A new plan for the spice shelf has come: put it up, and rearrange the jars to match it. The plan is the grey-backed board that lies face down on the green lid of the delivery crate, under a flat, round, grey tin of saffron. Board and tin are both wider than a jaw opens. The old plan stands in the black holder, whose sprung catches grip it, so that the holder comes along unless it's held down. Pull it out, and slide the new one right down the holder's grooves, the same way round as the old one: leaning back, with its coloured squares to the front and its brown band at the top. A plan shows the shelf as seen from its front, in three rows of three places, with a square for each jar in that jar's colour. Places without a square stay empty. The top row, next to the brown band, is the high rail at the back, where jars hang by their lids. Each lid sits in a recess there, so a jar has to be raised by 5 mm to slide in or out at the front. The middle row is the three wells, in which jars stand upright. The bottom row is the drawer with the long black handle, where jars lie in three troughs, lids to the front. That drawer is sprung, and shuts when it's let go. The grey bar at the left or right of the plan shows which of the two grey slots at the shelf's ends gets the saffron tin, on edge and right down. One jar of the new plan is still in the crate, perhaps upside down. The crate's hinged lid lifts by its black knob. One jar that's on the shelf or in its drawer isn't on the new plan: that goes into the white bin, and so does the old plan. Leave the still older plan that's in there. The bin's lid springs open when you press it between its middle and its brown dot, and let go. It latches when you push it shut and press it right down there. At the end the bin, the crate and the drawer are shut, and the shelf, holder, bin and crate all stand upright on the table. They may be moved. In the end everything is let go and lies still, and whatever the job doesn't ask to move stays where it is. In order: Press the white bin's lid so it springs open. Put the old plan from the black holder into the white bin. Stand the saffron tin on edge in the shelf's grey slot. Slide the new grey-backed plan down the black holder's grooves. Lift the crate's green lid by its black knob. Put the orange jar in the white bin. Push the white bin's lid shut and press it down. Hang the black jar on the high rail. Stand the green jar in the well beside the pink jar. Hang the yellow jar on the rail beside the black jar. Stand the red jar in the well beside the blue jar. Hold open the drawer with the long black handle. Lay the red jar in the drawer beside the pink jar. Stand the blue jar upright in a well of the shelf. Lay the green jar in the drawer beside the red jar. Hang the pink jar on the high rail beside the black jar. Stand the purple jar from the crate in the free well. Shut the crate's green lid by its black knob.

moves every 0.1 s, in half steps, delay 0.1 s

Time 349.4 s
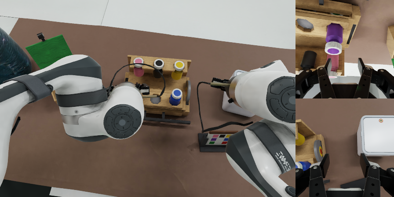C565 R568639325515583554596500473058e591555182 L481654335494577563400500490060e412556218

L362446554485484492500
L366450554483482492500
L368448554483482494500
L372444555483482494500
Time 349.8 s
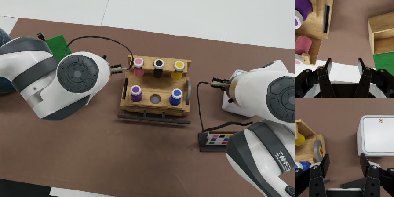C565 R568639325515583554596500473058e591555182 L459647345491584554402502480060e407555215

L377440559481482494500
L379440560481482494500
L382442566481482494500
L382448572479482493500
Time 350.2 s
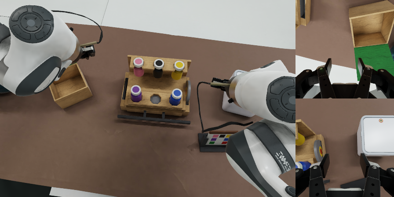C565 R568639325515583554596500473058e591555182 L436639354488590542405502469060e404555218

L383452580479482493500
L380454586479480493500
L376454589479480493500
L390458581481482494500
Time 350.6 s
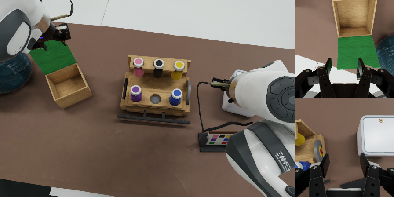C565 R568639325515583554596500473058e591555182 L419634362487594531408501460060e402555225

L403460575483486494500
L441470554489492495500
L471478538496496497500
L491484521
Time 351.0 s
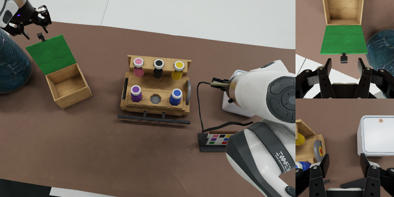C565 R568639325515583554596500473058e591555182 L405630371487597522412499453060e402557236

L497484510
L497482504
L497482504
L497486504
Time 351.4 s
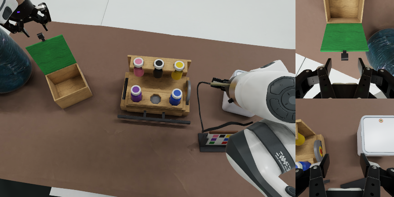C565 R568639325515583554596500473058e591555182 L405629372487597522412499453060e402558238

L496490503
L496496501
hold
hold
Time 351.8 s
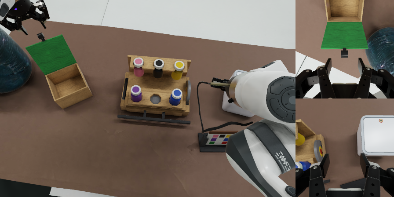C565 R568639325515583554596500473058e591555182 L404628373488597522412500453060e402558238

hold
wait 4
L498516502
L497530506
L495544509
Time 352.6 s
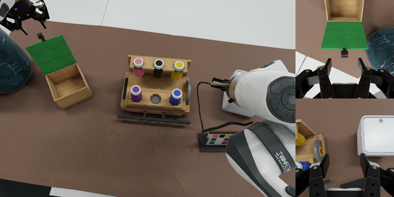C565 R568639325515583554596500473058e591555182 L404628373488597522412499453060e402558239

L494552513
L492556517
L492556517
L494540513
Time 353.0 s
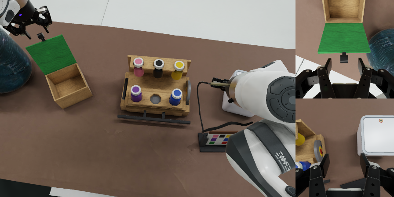C565 R568639325515583554596500473058e591555182 L403636374488597521412499453060e402559241

L497522508
L499508504
L499502504
L499502504
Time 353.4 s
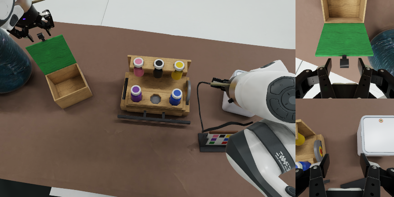C565 R568639325515583554596500473058e591555182 L403639375488597520412499453060e402559242

L499502504
hold
hold
L496500497
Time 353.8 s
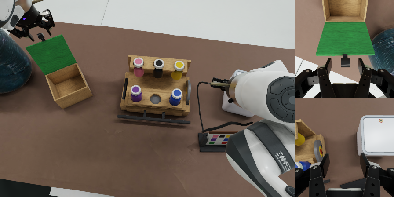C565 R568639325515583554596500473058e591555182 L404639375488597522412500453060e401559242

L496498497
L496496497
L497496496
L499496496
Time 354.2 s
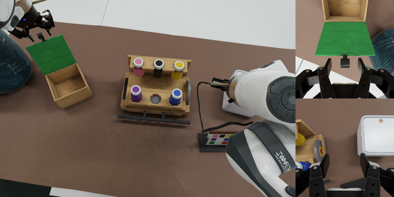C565 R568639325515583554596500473058e591555182 L403639376488597522412500453060e401559242

L499496496
L499496496
L499498496
hold
hold
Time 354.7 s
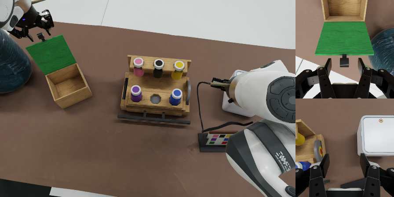C565 R568639325515583554596500473058e591555182 L403639375488597522412500453060e401559242

hold
hold
hold
hold
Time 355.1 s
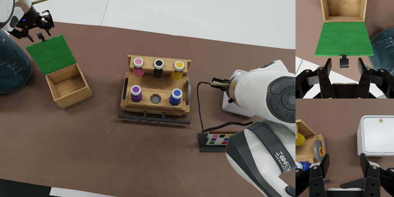C565 R568639325515583554596500473058e591555182 L403639375488597522411499454060e401559242

L500500502500498500460
L500500502500498500460
L500500502500498500460
L500500502500500500460
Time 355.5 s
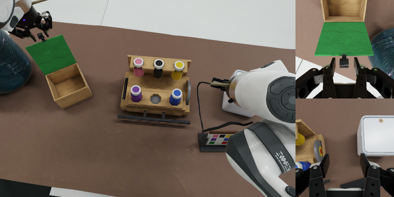C565 R568639325515583554596500473058e591555182 L403639375488597522412499453036e401559242

L500500502500500500472
L500500502500500500481
L500500502500500500482
L500500502500500500482
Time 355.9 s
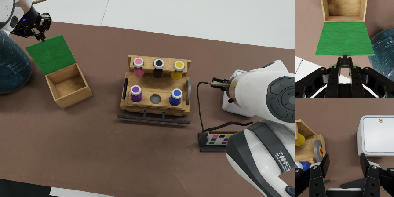C565 R568639325515583554596500473058e591555182 L403639375488597522412499453019e402559241

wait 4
L513494478
L526488454
L541488426
L552488402
L554498388
L555508382
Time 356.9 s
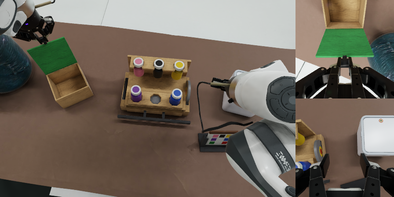C565 R568639325515583554596500473058e591555182 L408637368488597522412499453019e402557235

L551522384
L548532389
L543544398
L540554404
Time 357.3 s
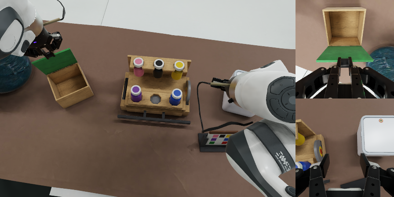C565 R568639325515583554596500473058e591555182 L417640353488597521412499453019e402555223

L537564410
L534572417
L527582428
L524586434
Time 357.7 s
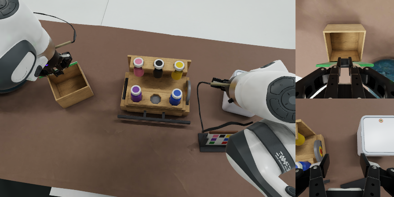C565 R568639325515583554596500473058e591555182 L423649340488597521412499453019e402555215

L517588447
L512586456
L506572467
L503560477
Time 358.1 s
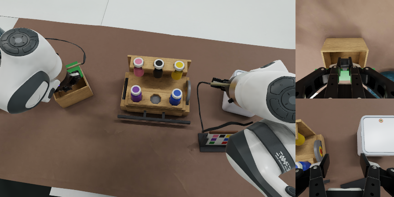C565 R568639325515583554596500473058e591555182 L427663333488597522412499453019e402555213

L502552486
L503552494
L504554497
L504558501
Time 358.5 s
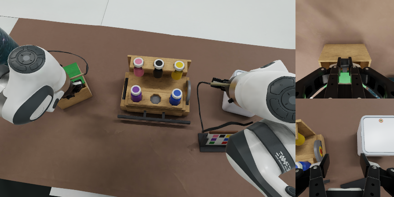C565 R568639325515583554596500473058e591555182 L427670330488597523411500454019e402555214

L503544504
L503530504
L501514506
L499506506
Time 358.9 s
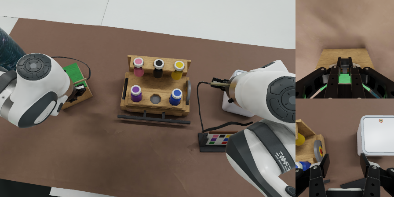C565 R568639325515583554596500473058e591555182 L427676329488597522412500453019e403555217

L499504506
L499504506
L499504506
L499504506
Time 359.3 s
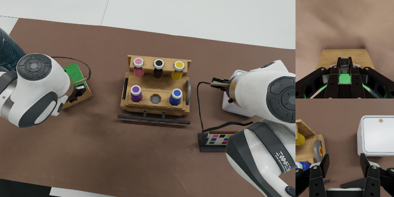C565 R568639325515583554596500473058e591555182 L428676329488597522412500453019e403555217

L499504506
L499502506
L499500504
L499498504
